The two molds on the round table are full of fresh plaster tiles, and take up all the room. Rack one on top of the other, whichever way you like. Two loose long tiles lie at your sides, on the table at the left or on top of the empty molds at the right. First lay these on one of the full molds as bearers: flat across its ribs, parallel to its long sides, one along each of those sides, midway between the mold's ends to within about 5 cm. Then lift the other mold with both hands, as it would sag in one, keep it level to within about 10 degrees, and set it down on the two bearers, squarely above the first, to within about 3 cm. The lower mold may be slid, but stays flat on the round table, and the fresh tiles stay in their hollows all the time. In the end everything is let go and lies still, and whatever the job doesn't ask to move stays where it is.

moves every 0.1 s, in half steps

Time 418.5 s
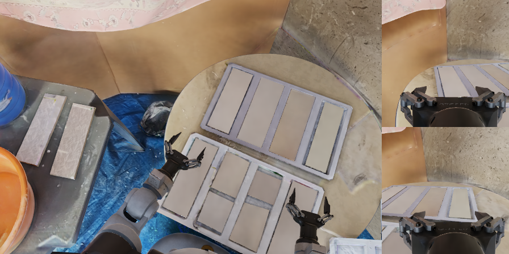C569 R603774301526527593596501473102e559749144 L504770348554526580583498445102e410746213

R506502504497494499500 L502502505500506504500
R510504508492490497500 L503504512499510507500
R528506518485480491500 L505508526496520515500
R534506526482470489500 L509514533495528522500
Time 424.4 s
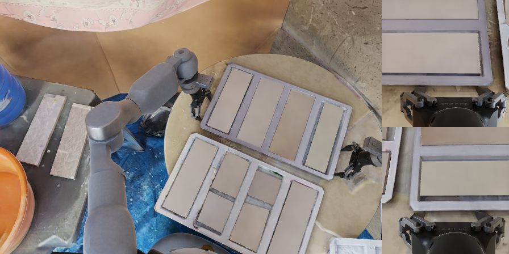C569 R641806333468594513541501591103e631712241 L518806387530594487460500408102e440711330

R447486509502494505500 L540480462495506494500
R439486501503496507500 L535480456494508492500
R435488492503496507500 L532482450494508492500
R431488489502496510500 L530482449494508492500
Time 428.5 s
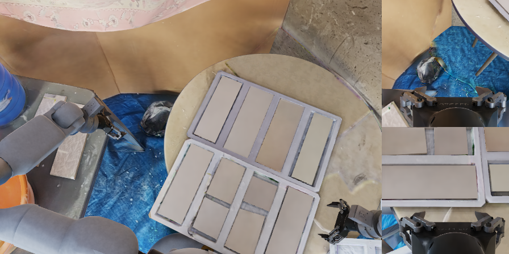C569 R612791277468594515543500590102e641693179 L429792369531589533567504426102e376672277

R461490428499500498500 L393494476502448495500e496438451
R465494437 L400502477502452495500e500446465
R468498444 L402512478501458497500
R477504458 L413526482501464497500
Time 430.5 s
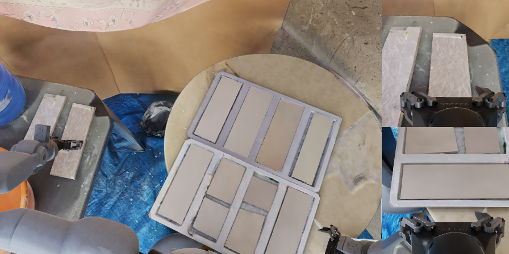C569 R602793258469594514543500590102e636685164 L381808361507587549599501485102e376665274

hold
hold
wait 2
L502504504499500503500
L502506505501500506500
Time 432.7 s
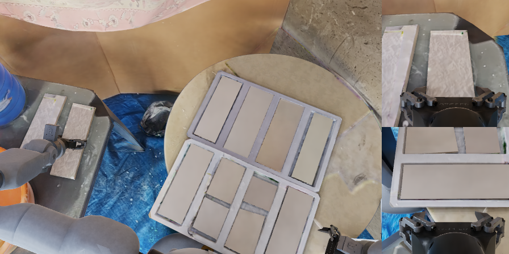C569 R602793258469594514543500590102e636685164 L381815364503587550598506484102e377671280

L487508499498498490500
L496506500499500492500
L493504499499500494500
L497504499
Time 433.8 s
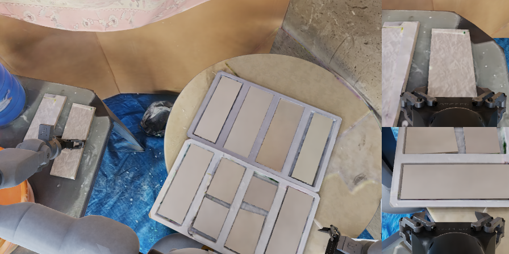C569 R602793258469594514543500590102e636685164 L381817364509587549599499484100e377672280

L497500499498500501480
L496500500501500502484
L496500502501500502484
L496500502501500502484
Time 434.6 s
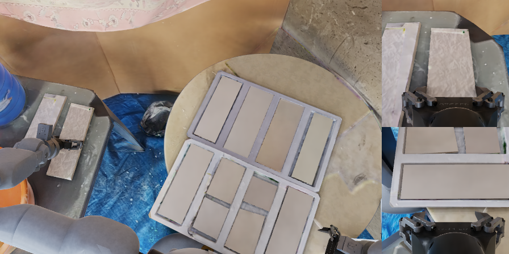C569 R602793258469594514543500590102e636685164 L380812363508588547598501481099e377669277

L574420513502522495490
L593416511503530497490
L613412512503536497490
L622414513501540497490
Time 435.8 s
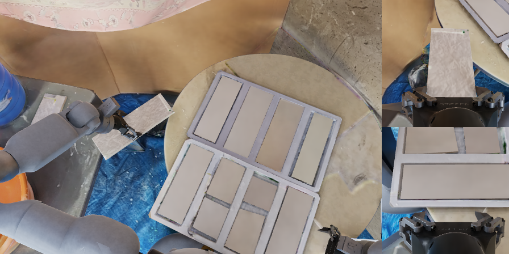C569 R602793258469594514543500590102e636685164 L453789368539588528558500419099e379675284

L658488510502538495490
L653488512501538497490
L653486514501538497490
L654484516502536495490
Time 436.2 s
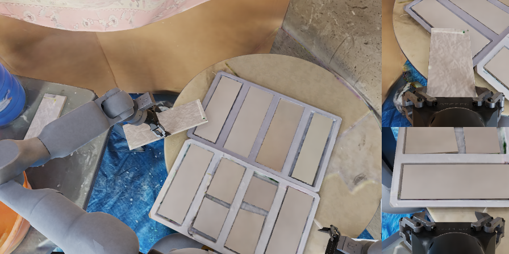C569 R602793258469594514543500590102e636685164 L483789369545588516534500406099e387693298

L652486515500536496490
L650486516501536497490e591582580
L649488514501536497490e602568579
L649488514501536497490
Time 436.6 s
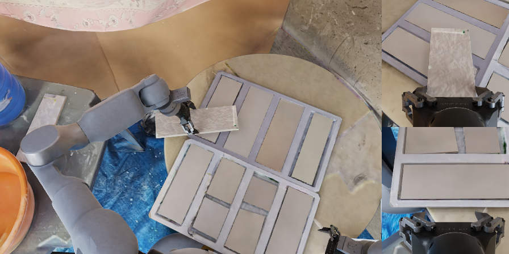C569 R602793258469594514543500590102e636685164 L513789370548587503507500400099e406708314

L648488516501536497490
L644490514499536498490
L643492514499536498490
L643492516502536499490
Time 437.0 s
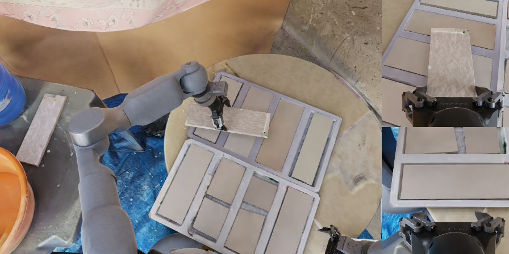C569 R602793258469594514543500590102e636685164 L543789372548587490480500402099e433711328

L635496518500532500490
L628500517500528500490
L612510520500520500490
L600516518500514500490
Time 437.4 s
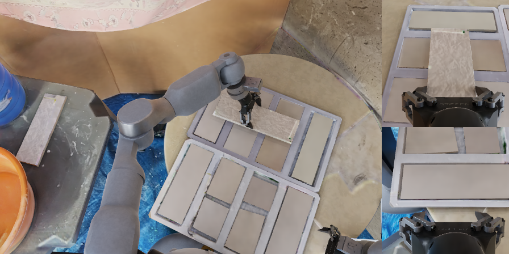C569 R602793258469594514543500590102e636685164 L569791373546587481460501408099e464710332

L578524517500506500490
L562526516498502501490
L534528513
L519524509
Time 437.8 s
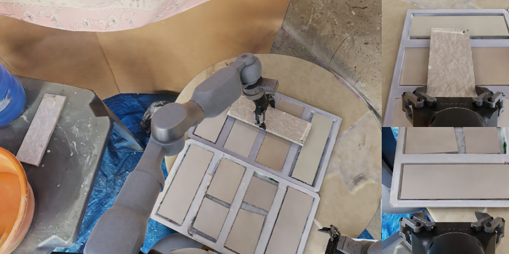C569 R602793258469594514543500590102e636685164 L581796374545587479458500409099e485710328

L503518507
L501512502
L505502498
L505496498
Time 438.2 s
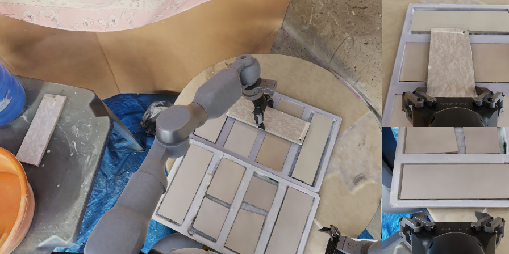C569 R602793258469594514543500590102e636685164 L580800375545587480459500409099e488711327

L505494498
L505494498
L505494496
L506492495
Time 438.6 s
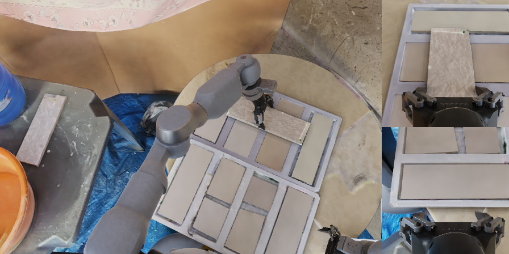C569 R602793258469594514543500590102e636685164 L581800375545587479458500409099e488711327

L505494496
L502496499
L503496501
hold
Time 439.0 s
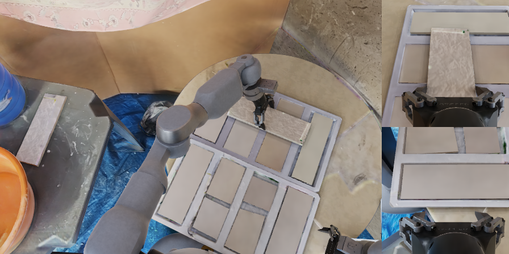C569 R602793258469594514543500590102e636685164 L581799375545587479458500409099e488710327

hold
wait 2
L501502497
L500504500
L498508501500502500514
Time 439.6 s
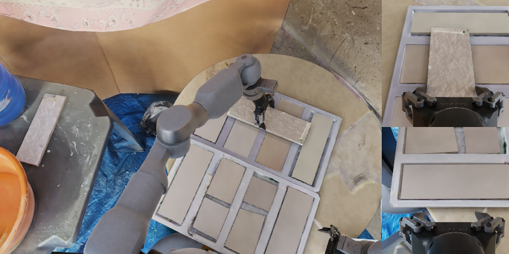C569 R602793258469594514543500590102e636685164 L581799375545587479458500409099e488710327

L498510501
L496508502
L495508502
L496508502
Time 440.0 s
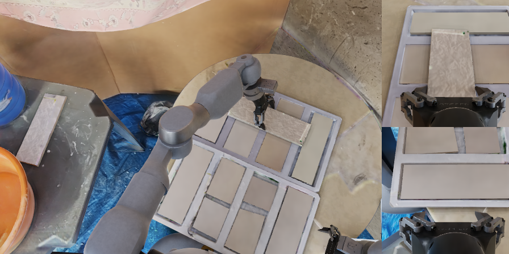C569 R602793258469594514543500590102e636685164 L581800375545587479457500410101e490710327

L496506502
L499504507504500500500
L500502515506500499500
L504500524511500495500
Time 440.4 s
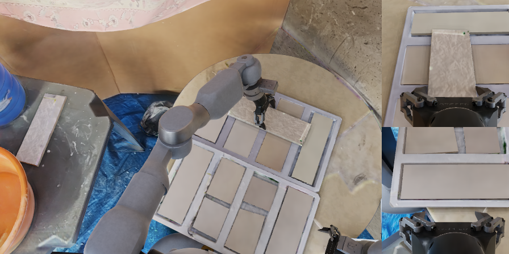C569 R602793258469594514543500590102e636685164 L582799376546587481457503410102e489710327

L507498534513498494500e485496507
L508496536515500493500
L509494540517500494500
L509494540517500494500
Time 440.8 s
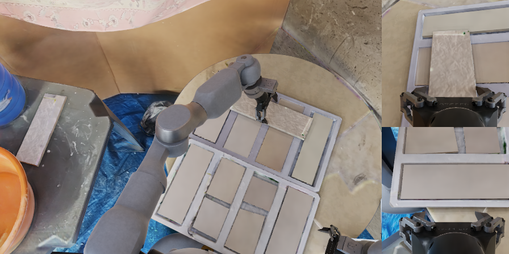C569 R602793258469594514543500590102e636685164 L585798383550586489458514411102e487710328

L511494539515500495500
L512494536515500493500
L513492538516498493500
L508494532513498494500
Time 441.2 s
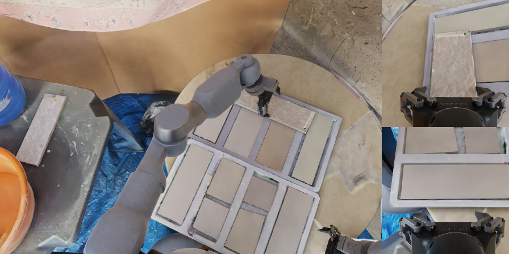C569 R602793258469594514543500590102e636685164 L588796390555584498459525412102e486710328

L505496522510500498500
L499486507
L493474499
L466466489500492500500
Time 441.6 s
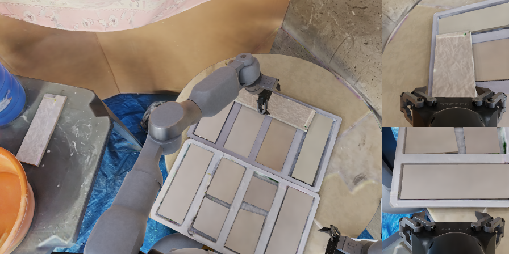C569 R602793258469594514543500590102e636685164 L586793391555584502461528412102e479709330

L445464481497486499500
L406476477494478501500
L389486473493470499500
L369496473491466500500
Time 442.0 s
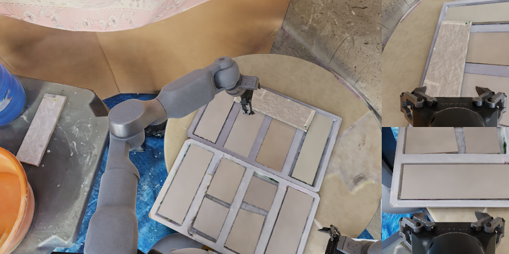C569 R602793258469594514543500590102e636685164 L565789390553584510480524405102e452711332

L365496473491466500500
L368494474491464500500
L365496478492464501500
L363498479492464501500
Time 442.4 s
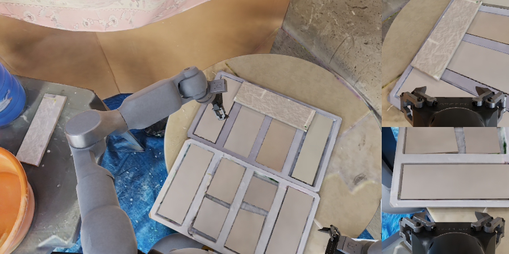C569 R602793258469594514543500590102e636685164 L536788388549585519508517402102e424710325

L362496481494462501500
L353500485493462503500
L353504481491464504500
L354504483491462504500
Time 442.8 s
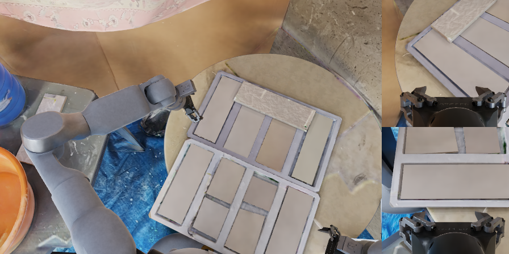C569 R602793258469594514543500590102e636685164 L507787386542587527536512407102e403694316

L355502485493462503500
L357502484492462501500
L355502485490462502500
L355502485490462502500
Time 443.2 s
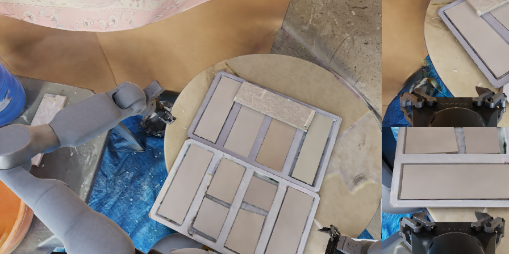C569 R602793258469594514543500590102e636685164 L477787383533589532560507420102e389686303

L354502487492460501500
L352506488497460497500
L414506490499476498500
L473506494499492498500
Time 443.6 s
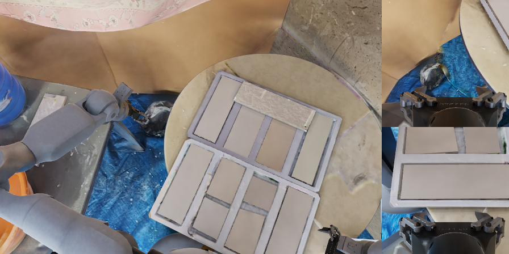C569 R602793258469594514543500590102e636685164 L454788382526589537576504435102e381684290

L507500497
hold
hold
hold
L482502499
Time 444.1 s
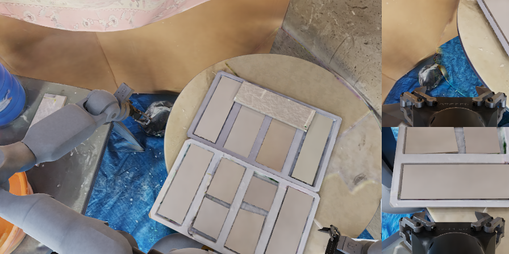C569 R602793258469594514543500590102e636685164 L455788381527589536575504435102e380684289

L469504499502498499500
L434508499505494496500
L410512495506492493500
L380518493505488491500
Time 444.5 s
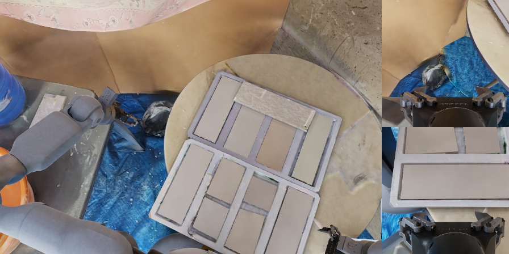C569 R602793258469594514543500590102e636685164 L441789381529587540578503437102e376685280

L376518493507490490500
L366520495504486494500e484482446
L365520493502484495500e490474463
L366518495497482499500
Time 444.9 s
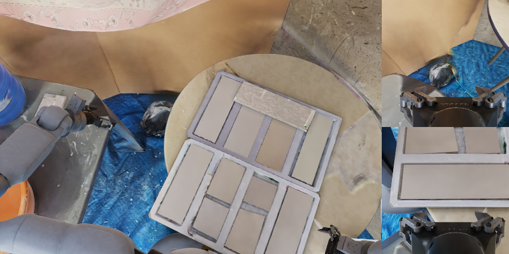C569 R602793258469594514543500590102e636685164 L417793379530584545583500444102e373683270

L360520491491478504500
L366518495488476508500
L363518494486476508500
L365518493486476508500e505478520
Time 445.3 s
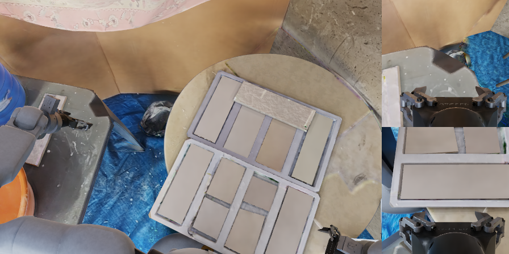C569 R602793258469594514543500590102e636685164 L391797377520589541591499458102e373682269

L363518494486474508500e507476530
L370520495488478508500
L372522494488480508500
L380528491490484507500
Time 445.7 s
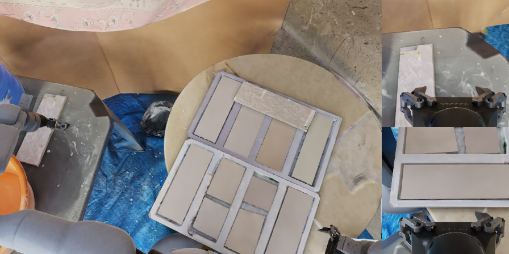C569 R602793258469594514543500590102e636685164 L367801376511593536596500471102e375680275

L388530491494488505500
L400530493495492504500
L411526492495494504500
L434518495495494504500
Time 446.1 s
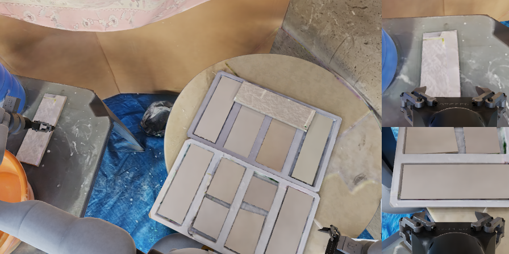C569 R602793258469594514543500590102e636685164 L350807375508594533597500476102e378682284

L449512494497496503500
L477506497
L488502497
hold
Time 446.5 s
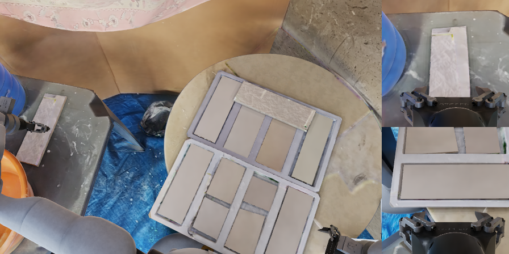C569 R602793258469594514543500590102e636685164 L346808374507594533597501477102e379683287

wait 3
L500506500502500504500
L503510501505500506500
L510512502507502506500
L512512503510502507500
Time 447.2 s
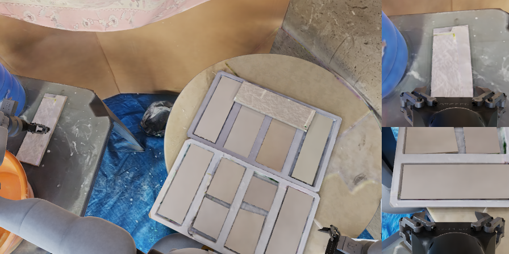C569 R602793258469594514543500590102e636685164 L345809375502593536597507477102e378682286

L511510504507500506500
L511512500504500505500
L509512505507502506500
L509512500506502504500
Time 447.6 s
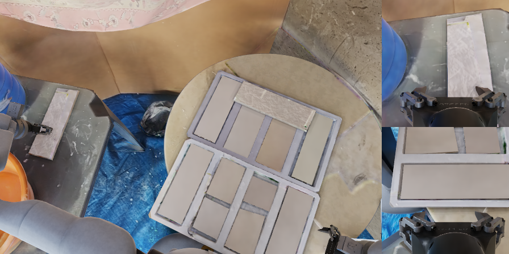C569 R602793258469594514543500590102e636685164 L347811376498591541596513476102e378682284

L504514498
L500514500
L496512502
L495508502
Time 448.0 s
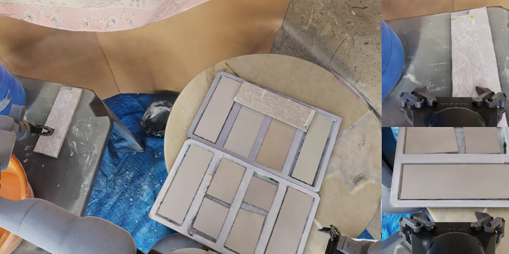C569 R602793258469594514543500590102e636685164 L347814376499591541596512476102e379682286

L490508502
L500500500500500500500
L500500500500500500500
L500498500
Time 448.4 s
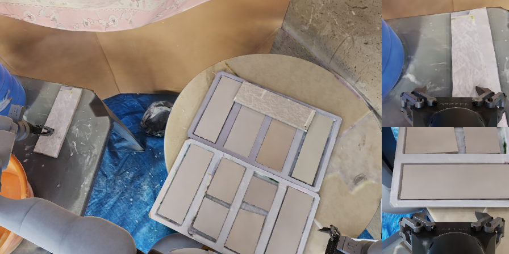C569 R602793258469594514543500590102e636685164 L347814376499591541597511477102e379682286

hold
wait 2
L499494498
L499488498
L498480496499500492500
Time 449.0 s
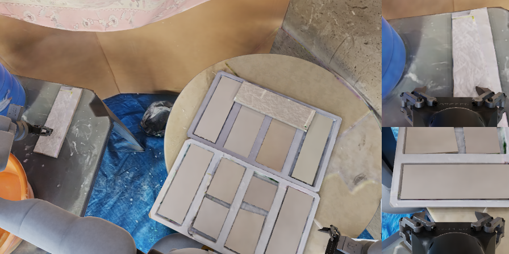C569 R602793258469594514543500590102e636685164 L347812376501591541597510476102e378682285

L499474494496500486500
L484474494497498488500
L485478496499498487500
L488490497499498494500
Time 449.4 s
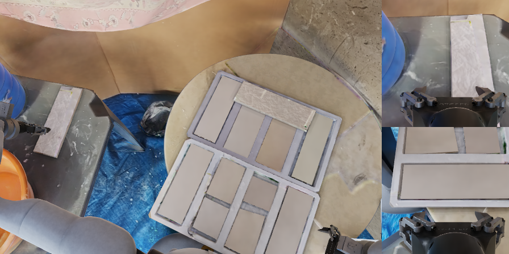C569 R602793258469594514543500590102e636685164 L346808374509592539597500477102e378682285

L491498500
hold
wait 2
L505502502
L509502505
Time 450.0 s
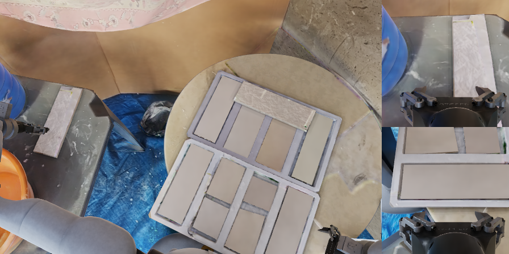C569 R602793258469594514543500590102e636685164 L346808374509592539597501477102e378682285

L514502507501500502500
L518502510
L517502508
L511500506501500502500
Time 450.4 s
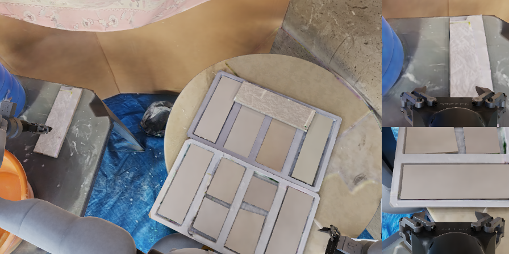C569 R602793258469594514543500590102e636685164 L348809376507592539597502477102e378682285

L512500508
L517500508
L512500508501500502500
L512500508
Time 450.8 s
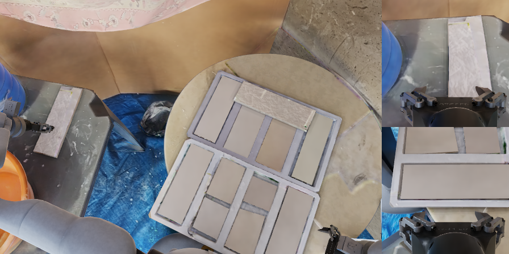C569 R602793258469594514543500590102e636685164 L350809377506592539597504477102e378682285

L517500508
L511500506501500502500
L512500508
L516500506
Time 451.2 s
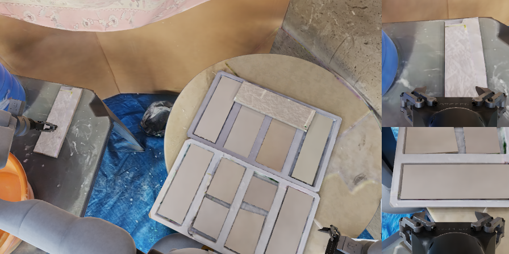C569 R602793258469594514543500590102e636685164 L353810378505592540597505477102e378682284

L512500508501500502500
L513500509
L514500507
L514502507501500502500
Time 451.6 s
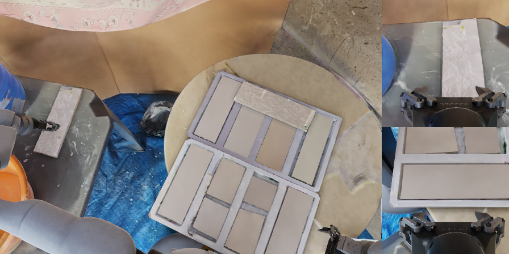C569 R602793258469594514543500590102e636685164 L354810379503592540597506477102e378682284

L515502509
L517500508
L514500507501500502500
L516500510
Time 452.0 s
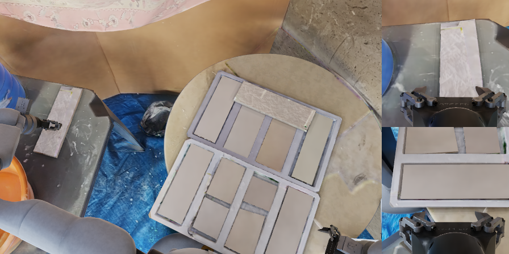C569 R602793258469594514543500590102e636685164 L356811380502592540597508477102e378682284

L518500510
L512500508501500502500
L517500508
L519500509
